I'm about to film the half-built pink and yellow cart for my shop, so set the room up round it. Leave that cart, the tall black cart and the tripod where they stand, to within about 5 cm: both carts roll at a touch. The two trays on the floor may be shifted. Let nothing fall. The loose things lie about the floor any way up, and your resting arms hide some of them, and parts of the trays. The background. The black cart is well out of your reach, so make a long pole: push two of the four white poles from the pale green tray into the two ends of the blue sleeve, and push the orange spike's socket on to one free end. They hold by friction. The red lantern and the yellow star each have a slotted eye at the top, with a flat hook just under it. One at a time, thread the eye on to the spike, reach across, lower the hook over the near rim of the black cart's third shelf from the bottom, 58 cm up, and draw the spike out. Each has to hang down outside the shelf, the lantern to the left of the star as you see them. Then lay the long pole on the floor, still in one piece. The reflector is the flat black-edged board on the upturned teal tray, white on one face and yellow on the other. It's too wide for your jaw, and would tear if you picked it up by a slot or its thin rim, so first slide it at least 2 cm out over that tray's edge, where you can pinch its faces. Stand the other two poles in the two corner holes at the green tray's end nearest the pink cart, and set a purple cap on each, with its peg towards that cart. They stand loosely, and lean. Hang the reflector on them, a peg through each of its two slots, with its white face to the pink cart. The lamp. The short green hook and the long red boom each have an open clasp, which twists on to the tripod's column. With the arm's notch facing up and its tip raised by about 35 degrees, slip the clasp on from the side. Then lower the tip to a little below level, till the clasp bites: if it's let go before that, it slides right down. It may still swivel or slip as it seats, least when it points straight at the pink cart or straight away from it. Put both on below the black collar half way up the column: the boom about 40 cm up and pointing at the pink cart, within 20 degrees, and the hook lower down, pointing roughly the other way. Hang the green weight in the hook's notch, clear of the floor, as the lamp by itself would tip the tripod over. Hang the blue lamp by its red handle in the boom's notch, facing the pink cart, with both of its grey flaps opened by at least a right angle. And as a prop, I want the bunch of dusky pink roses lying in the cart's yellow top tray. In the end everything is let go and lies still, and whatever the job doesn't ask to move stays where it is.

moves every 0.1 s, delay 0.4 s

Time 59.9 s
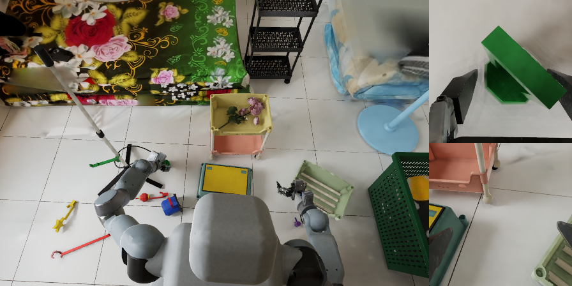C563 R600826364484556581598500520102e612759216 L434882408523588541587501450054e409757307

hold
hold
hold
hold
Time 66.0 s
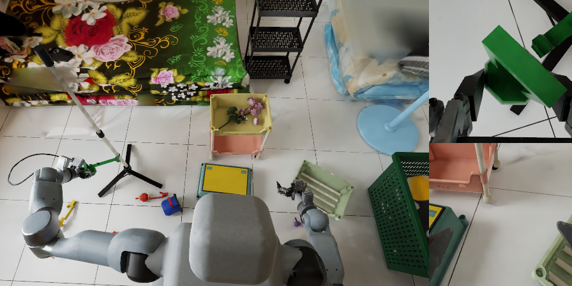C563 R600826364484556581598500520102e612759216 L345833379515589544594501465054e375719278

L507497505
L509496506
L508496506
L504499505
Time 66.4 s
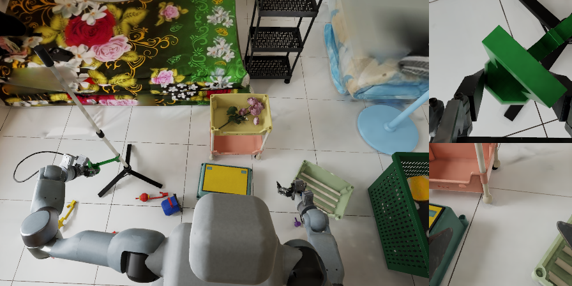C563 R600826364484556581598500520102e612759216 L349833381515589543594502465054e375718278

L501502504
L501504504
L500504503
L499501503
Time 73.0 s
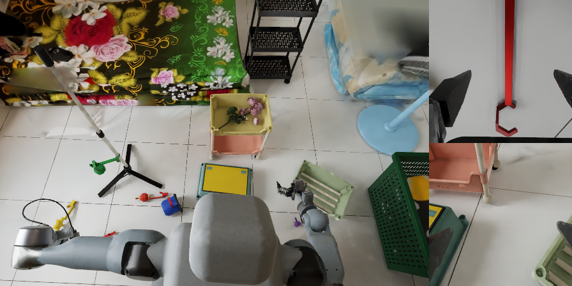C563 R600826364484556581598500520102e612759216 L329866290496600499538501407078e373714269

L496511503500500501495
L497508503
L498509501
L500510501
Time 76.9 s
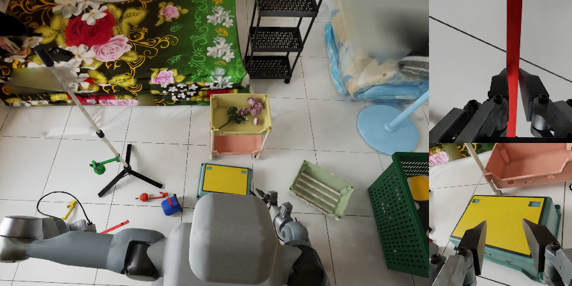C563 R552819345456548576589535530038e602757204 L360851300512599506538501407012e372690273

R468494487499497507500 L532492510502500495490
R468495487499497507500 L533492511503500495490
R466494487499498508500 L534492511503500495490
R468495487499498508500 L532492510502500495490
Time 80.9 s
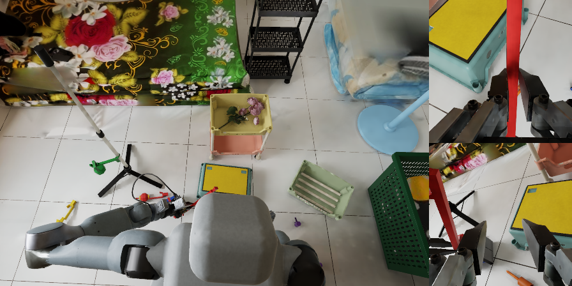C563 R525814335442539572578553534038e595757200 L487832336569565530538503408012e376726271

L516506505
L512506504501500498490
L513506504
L514505504501500498490
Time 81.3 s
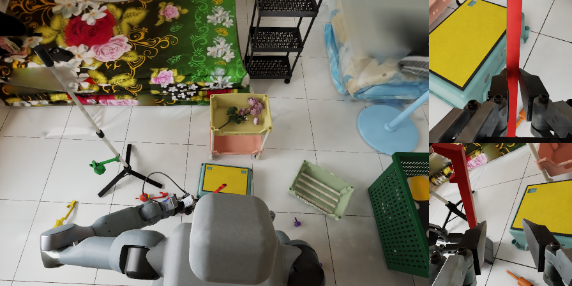C563 R525814335442539572578553534038e595757200 L497834339573561532538503408012e380736272

L511504503
L508504503501500499490
L508504503
L507503503501499499490
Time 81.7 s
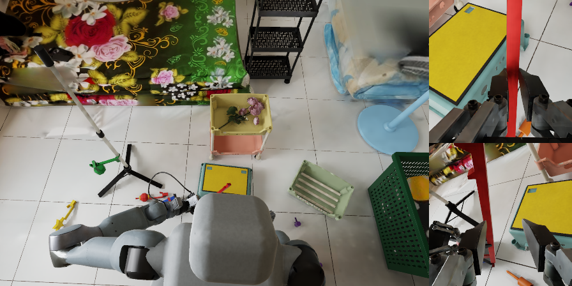C563 R525814335442539572578553534038e595757200 L502836341574559533538503408012e383742273

L507503502501500498490
L507503501
L505504500
L503501501
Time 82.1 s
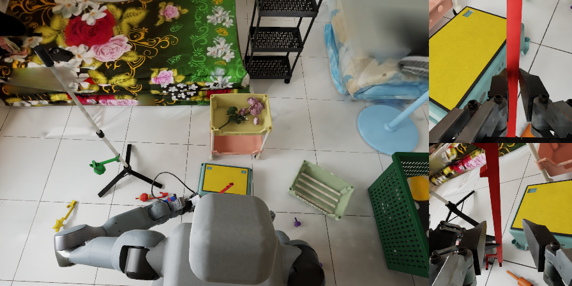C563 R525814335442539572578553534038e595757200 L506837342575557534539504408012e385745273

hold
hold
hold
R493506508
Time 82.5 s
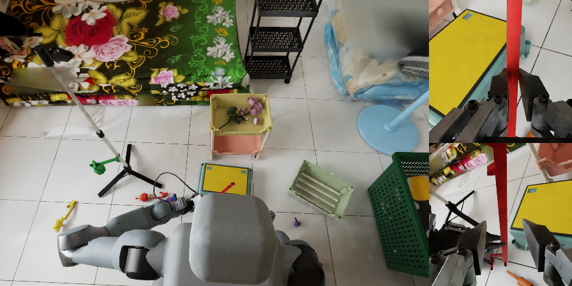C563 R525814335442539572578553534038e594758200 L507838343576556534538504408012e386747273

R487510514
R485510517
R488508514
R493505509
R494504507
R494504507
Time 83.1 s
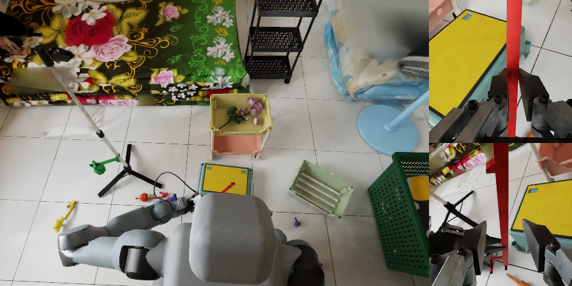C563 R522817339442539572578553534038e592761203 L507838343576556534538504408012e386747274

R494504507
R495504507
R495504507
R495503506
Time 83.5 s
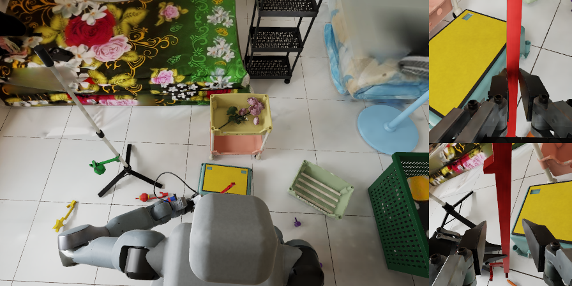C563 R519819342442539572578553534038e590764206 L507838343576556534538504408012e387747274

R495503506e505504508
R497502504e507502507
R499500502500500499462
R500500501500500499462
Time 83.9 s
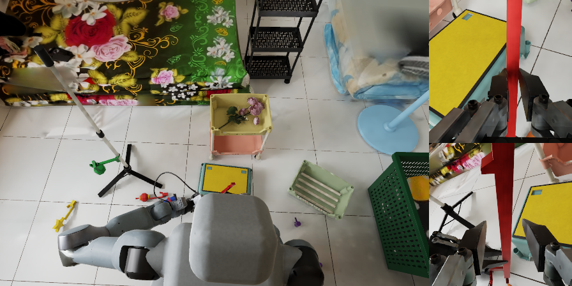C563 R517820344442539572578553534038e589767209 L507838343576556534538504408012e387747274

R499499501500500500474
R499499500500500500489
R500499500501500500489
R500499501501500500489
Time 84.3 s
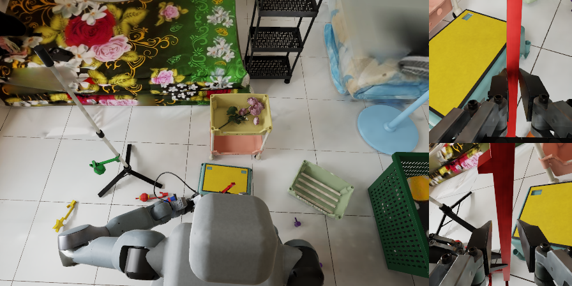C563 R517821345443540572578552533012e590767210 L507838343576556534538504408012e387747274

hold
hold
hold
hold
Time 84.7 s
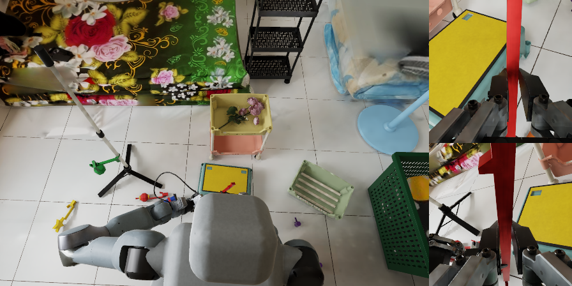C563 R517821345443539572579552533012e590767210 L507838343576556534538504408012e387747274

L500500499500499500526
L500500499500499500526
L500500499500500500522
L500500500500500500506
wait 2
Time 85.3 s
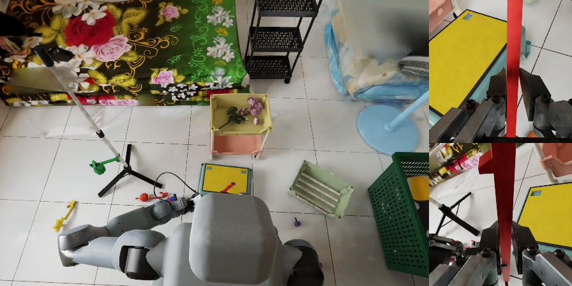C563 R517821345443540572579552533012e590767210 L507838343575556534539504408031e387747273

hold
L487489495
L474478489
L469470488
L474467489
L487478494
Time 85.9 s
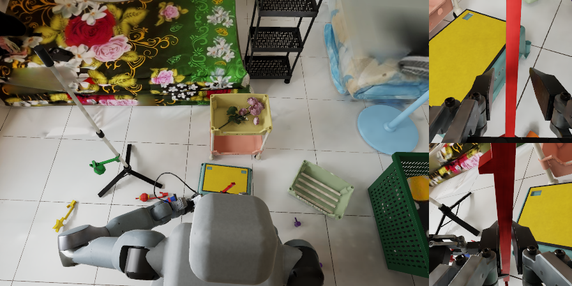C563 R517821345443539572579552533012e590767210 L506837341576556534538504408037e384743273

L496491498
L501498500
hold
hold
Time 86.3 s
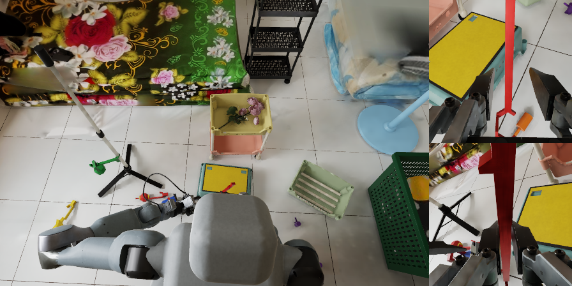C563 R517821345443539572579552533012e590767210 L495827337575557534538504408037e378732271

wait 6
R502491511500497506490 L494498497
R505481522500494513490 L489496493
R510484525501495510490 L489497493
R511487525500495509490 L490497493
R508484525499494512490 L488496492
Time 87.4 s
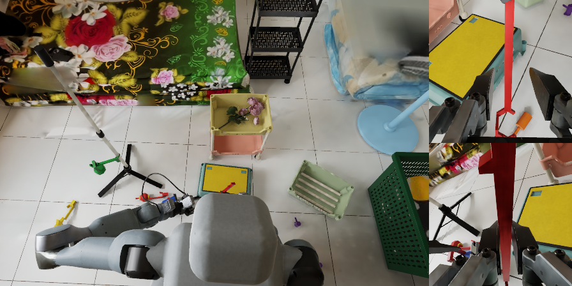C563 R515818347438535570573558536012e591769213 L494826337575556534539504408037e377728271

R510486524501496510490 L489497493
R510485523500496511490e517506530 L490497492
R510482523499494513490e520504535 L489496492
R509486521500495509490 L490497493
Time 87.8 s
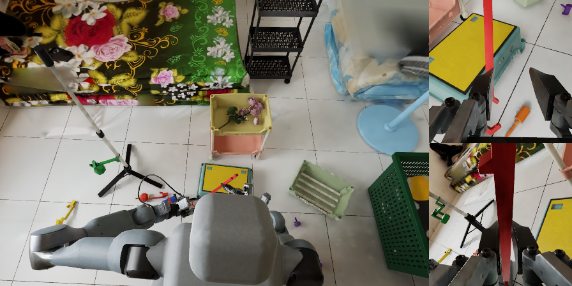C563 R518811355428525565561568541012e595772222 L490824335575556534539504408037e375724270

R510484519499496510490 L490495494498498498500
R510479519497494514490 L489492494498497496500
R511484517498496510490e519497528 L490496495499498498500
R513482518498497511490e522494528 L496491503497494495500
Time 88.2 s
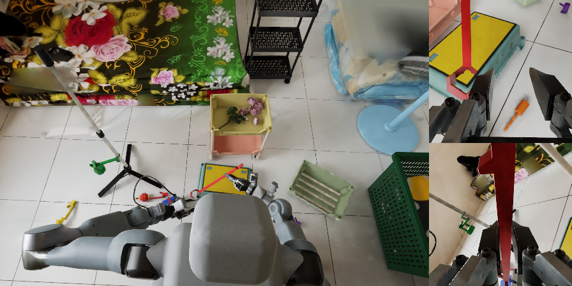C563 R521802364420511559544577545012e601775235 L485822333576555535539504408037e374718270

R512477515496494515490 L500483512495489490500
R514471517496494517490 L504482516495488489500
R517471517496495516490e516494528 L507484518495488489500
R512482511497497510490e520490521 L507489512497492492500
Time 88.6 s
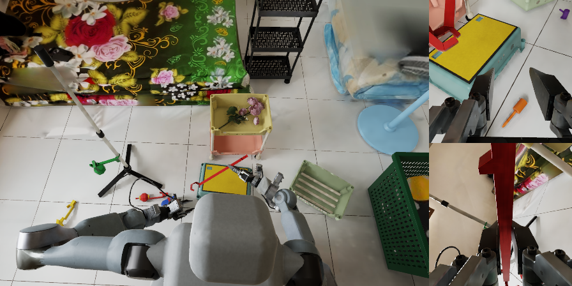C563 R524792371415497553525586545012e605775246 L483818334577551539547497412037e373714270

R511484510496496509490 L507488512497493492500
R510476510494495515490 L508486517496490490500
R510481510497498511490 L508489513498493493500
R508484513496499511490e512492518 L508488513497493493500
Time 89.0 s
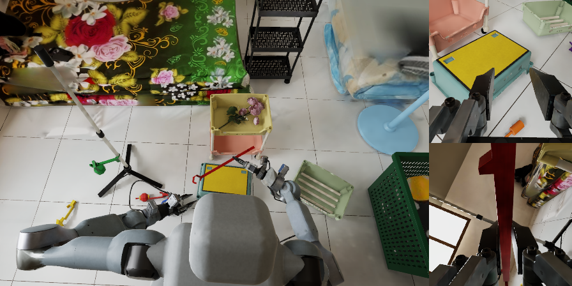C563 R530782376414483549507590543012e609774254 L484813339577544547557486419037e373715269

R508480517493497515490e512491522 L508485518496489490500
R505483522491497515490 L512480521496487488500
R503486526490499516490 L512481520495488488500
R496494530489501516490e497499525 L512481521495488488500
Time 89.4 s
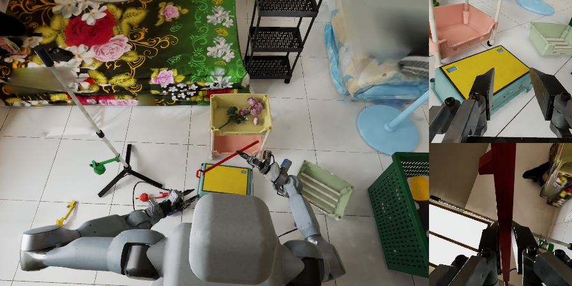C563 R533773379417470547487592537012e611773261 L486809345575538554565475428037e374719269

R492500534488501514490e492501525 L511481522496488488500
R489506533486503512490 L512480521496488487500
R492507532486505512490 L511480522496487487500
R499506524486508511490e495503500 L512480522496487488500
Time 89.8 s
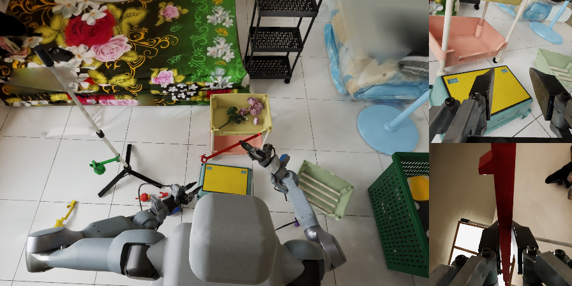C563 R535765392426457551463590523012e610772270 L490802354568529567572457445037e376726268

R505506519486511509490e504499493 L512479522496488488500
R507506507486511505490 L512478522496488487500
R509504501486512504490 L511479522496487487500e519535490
R513504493487513503490 L511479522496487488500e523538488
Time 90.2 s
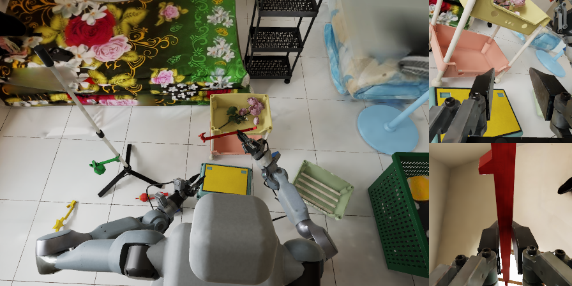C563 R533765404438456565450586511012e607773273 L494796362560524576572444460037e379735267

R513504489488514502490 L510480521495487488500
R507512481488514501490 L510480522496488487500
R501517476489514501490 L511479522496488487500
R494522472490512501490 L510481521496488489500e536538494
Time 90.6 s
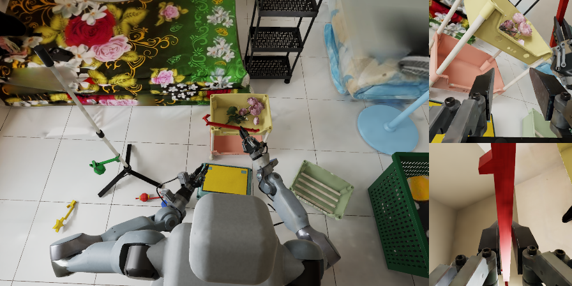C563 R538767407454467583447585504012e608774265 L498789371549519585567430478037e387748265

R489524470491511500490 L510481519497490490500e539536492
R489521475493508500490 L506486514498492492500
R488521475494507500490 L502493507499496496500
R490521476495508499490 L501497503
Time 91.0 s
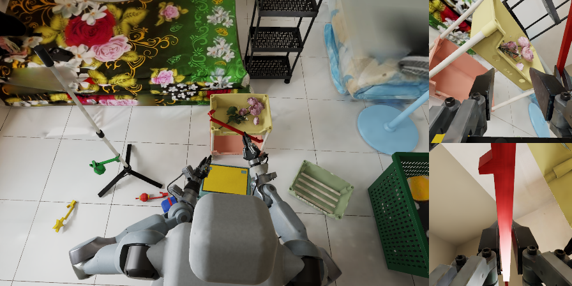C563 R540775399475483595448585502012e605776251 L503782380535519592556417496037e399762263

R487522476495506500490 L500498501e508505491
R491514485497503500490 Le509506488
R494511489498503500490e486503488
R495510489498504500490e485503488
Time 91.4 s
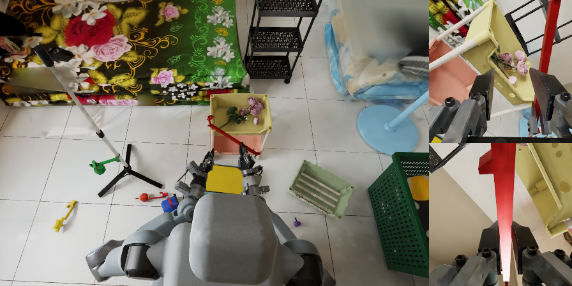C563 R537782391486490598449586502012e600778244 L504779382531518593551414500037e407769261

R495514488497504500490 L501498501
R496512490497503499490 L501498500
R496509492 Le506503493
R495507492498501500490 Le506504492
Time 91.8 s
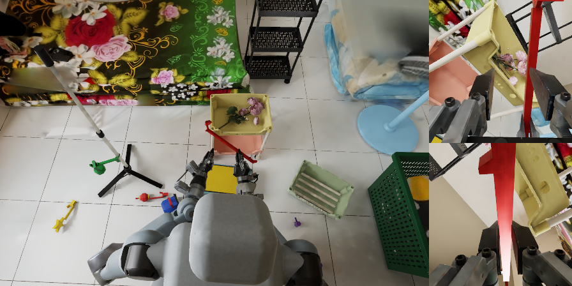C563 R534786386491493599449586501012e594779239 L503779382531519593551414501037e409770259

R496506493
R496506493499502500490
R497506494
R496507495498501500490
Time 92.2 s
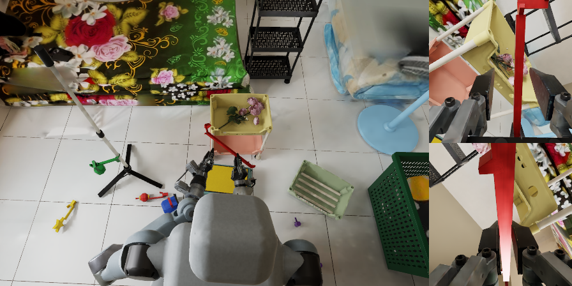C563 R534790384495496600450587501012e591779236 L504779382531519593551414500037e409771258

R498505497
R498502498e504499502
R498501498e504499503
R498500499
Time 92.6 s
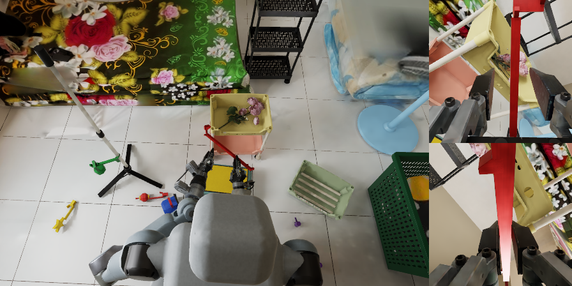C563 R533791382497497600451587501012e590779235 L504779382531518593551414500037e410771257

hold
hold
hold
hold
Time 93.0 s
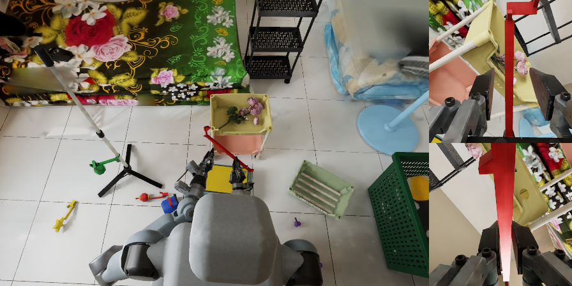C563 R532792381497498600451587500012e590779235 L504779382531518593551414500037e411771258

L503502512
L505503521500499500500
L504504525
L503506520500499500500
L501505512
L501504510
L502503510
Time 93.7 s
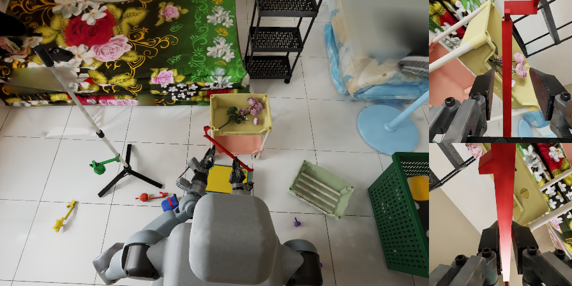C563 R532792381497498600451587500012e590779235 L506779389531518594551414500037e413773261

L502503510
L502503509
L501503508
L501503508
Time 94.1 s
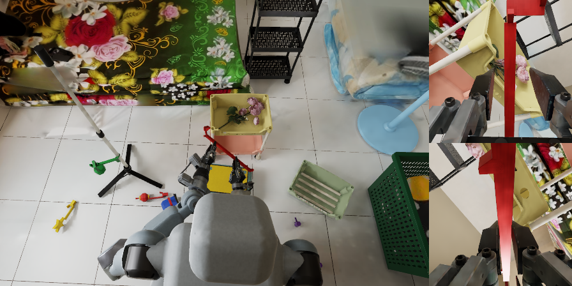C563 R532792381497498600451587500012e590779235 L507780393530518594551414500037e416775264

L501503508
L501503506
L500502503500499500464
L500502501500499500464
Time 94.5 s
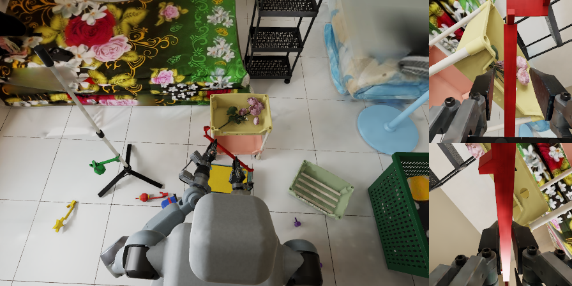C563 R532792381497498600451587500012e590779235 L507781396530518594551414500037e418776266

L500502501500500500475
L500502500499500500489
L500502500499500500489
L500502500500500500489
